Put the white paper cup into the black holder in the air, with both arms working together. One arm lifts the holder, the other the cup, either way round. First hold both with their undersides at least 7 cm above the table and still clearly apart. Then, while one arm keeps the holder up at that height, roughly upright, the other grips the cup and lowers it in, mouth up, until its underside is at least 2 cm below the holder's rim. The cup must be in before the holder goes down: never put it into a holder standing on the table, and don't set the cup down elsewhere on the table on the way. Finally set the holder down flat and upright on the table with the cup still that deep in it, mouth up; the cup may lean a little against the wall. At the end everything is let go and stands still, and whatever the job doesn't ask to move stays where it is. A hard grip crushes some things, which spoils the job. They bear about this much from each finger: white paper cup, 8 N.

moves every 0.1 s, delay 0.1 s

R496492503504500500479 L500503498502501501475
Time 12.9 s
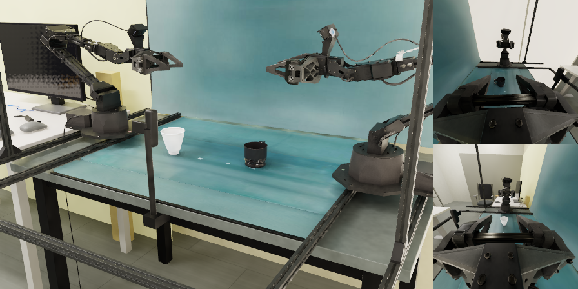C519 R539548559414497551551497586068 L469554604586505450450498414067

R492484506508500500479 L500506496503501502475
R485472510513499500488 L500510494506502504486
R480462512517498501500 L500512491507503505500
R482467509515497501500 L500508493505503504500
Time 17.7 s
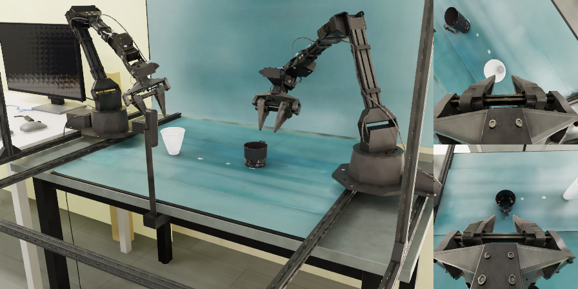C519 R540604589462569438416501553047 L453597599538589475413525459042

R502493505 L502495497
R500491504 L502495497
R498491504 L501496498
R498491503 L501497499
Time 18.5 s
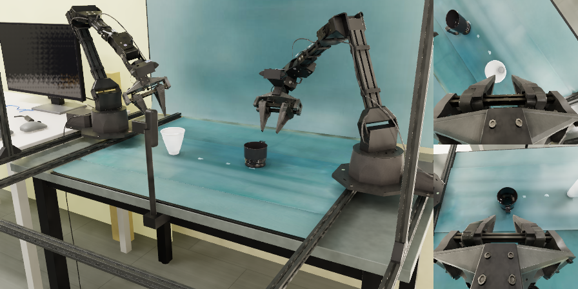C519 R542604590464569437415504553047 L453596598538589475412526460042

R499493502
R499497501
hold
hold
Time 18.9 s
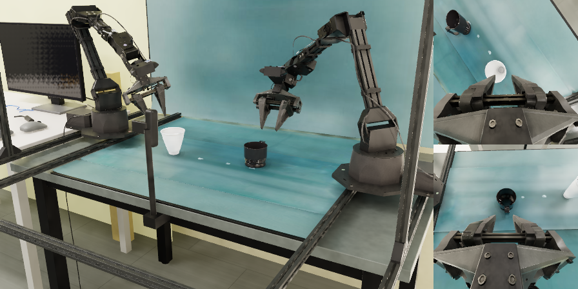C519 R541603590463570439415502553047 L453596598538589475412526460042

hold
R495508496500500499500 L500510500
R490516493500499499500 L500520501
R486527487 L502531501
R484537480498497499500 L505536500
R488536479497497499500 L506532499
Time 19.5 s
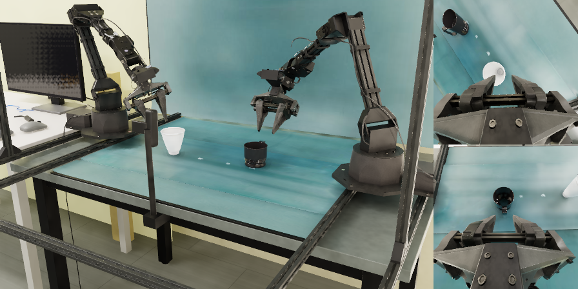C519 R538607590463571441415500553047 L454602597539589474412527460042

R492530482497498499500 L506526500
R496523486497499499500 L504519502
R498518489497499498500 L502514503
R500513490497499498500 L500510505
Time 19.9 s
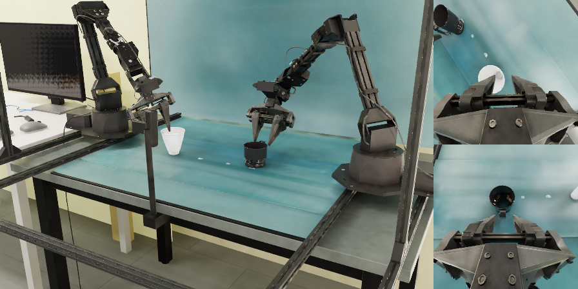C519 R535614586463571440415500552047 L457608595539588474412527461042

R500510490497499499500 L499507506
R501509491497499499500 L498506507
R501509492497499499500 L498506506
R501508492498499498460 L498505506501499502463
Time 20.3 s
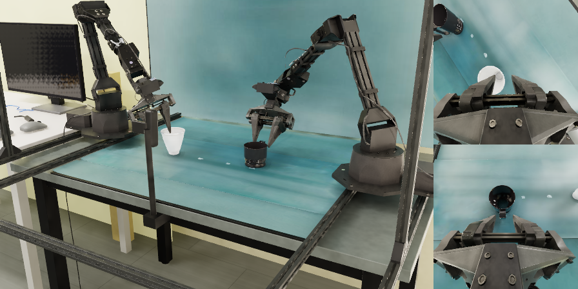C519 R535615586463571440415500552047 L457609595539588474412527461042

R501508492498499498460 L498505506501499502463
R501506494498499499468 L498504505501499501478
R501504496498499499484 L498503503
R501504497499499499484 L499502501
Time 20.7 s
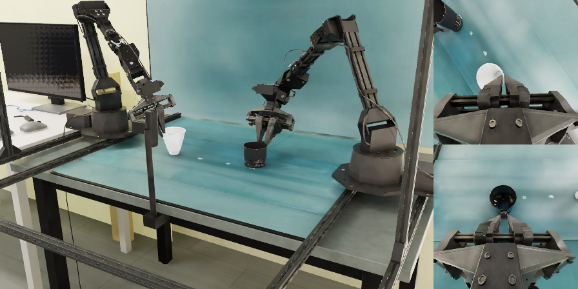C519 R535616585464571439415501552017 L457610596538589475412526460002

R501504497499499499484
R501504498
R500503498
R501503498
R501504498
R501504498
R501503499
R501503499
R501503499
R501503498
R501499499 L500494500
R500494499 L500488500
R497483499 L502472498
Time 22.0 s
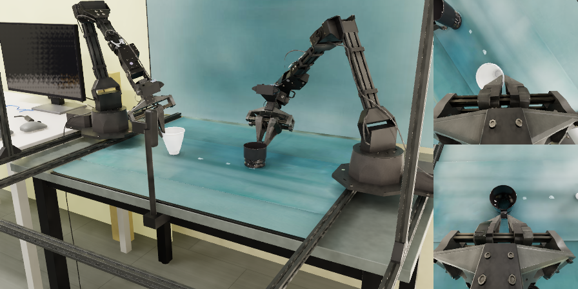C519 R535616584464570438414502552017 L456610597537590476412526460002

R494471501 L505457495499499499500
R482459505 L510442492498491498500
R473451508503500501490 L512434490498484499500
R469457507503500502490 L513438487499484498500
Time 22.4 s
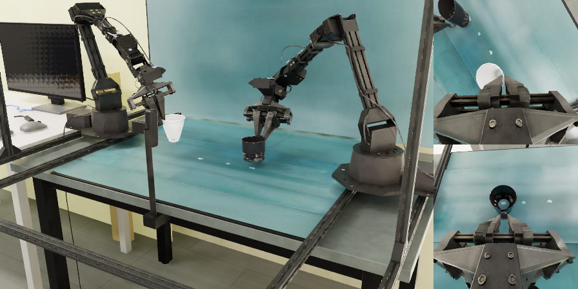C519 R533609583466569436414506551017 L458597597538590479416525453002

R469464506503500503490 L514446487499487498500
R470469507503501502490 L514452487499488498500
R478477507503501502490 L511466490499492498500
R480482505 L512470489500493498500
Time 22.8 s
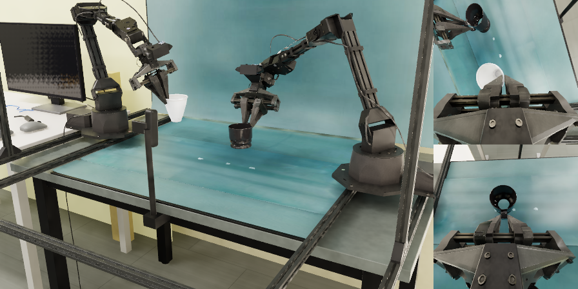C519 R523599584467570437414505551017 L462581593542590486426525438002

R480486506 L514472488500493498500
R480487506 L514473488499493498500
R482488505 L512476489499495498500
R485489505 L510479491499496499500
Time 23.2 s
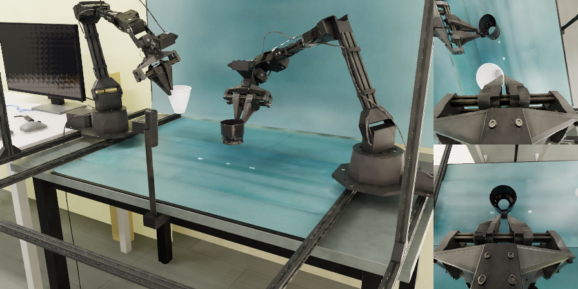C519 R517597585467571438414504551017 L466574590543590491432526432002

R487489504 L509483491499497499500
R488490504 L508485492499497498500
R490491504 L507487493499497498500
R491491504 L507487492499498498500
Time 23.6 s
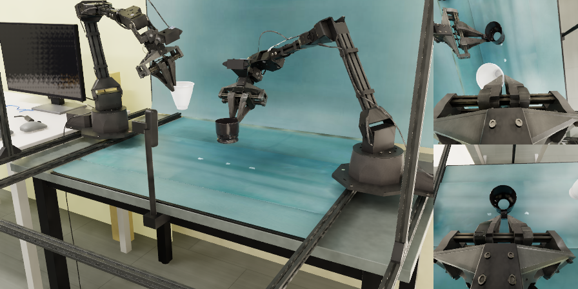C519 R514596585467571438414504551017 L468571589543590493435526429002

R490490504 L507486492498498498500
R490490504 L507486492498498498500
R492491504 L506488494
R494492503 L504490496
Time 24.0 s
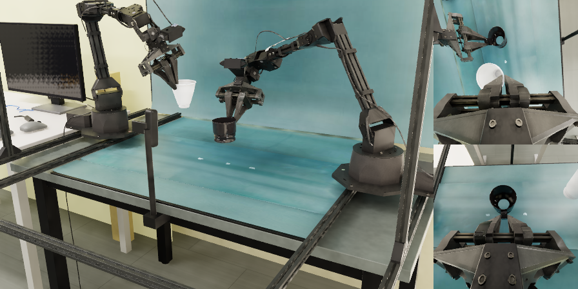C519 R512595586467571438414504551017 L470569587543590495437526426002

R496492503 L503491497
R497492504 L502491498
R497492504 L502491498
R496492503 L502491498
R497493503 L501493498
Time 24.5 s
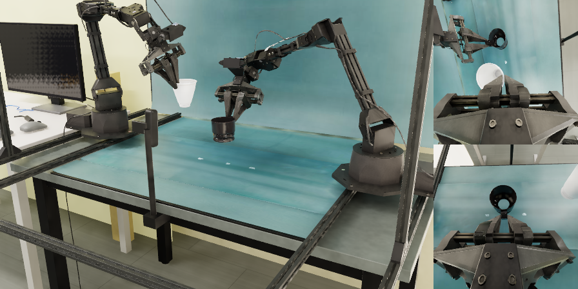C519 R511595586466571438414504551017 L471569586544590495438526426002

R499495502 L501495499
R499496501 L500497499
R500498501 L500497500
R500498500 L500498500
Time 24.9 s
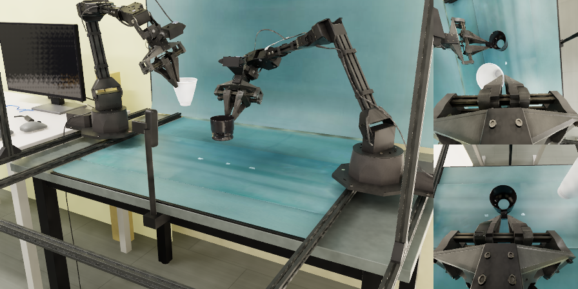C519 R510594587465571438414503551017 L471568586545589494438526426002

hold
hold
hold
L508499494
L516497489
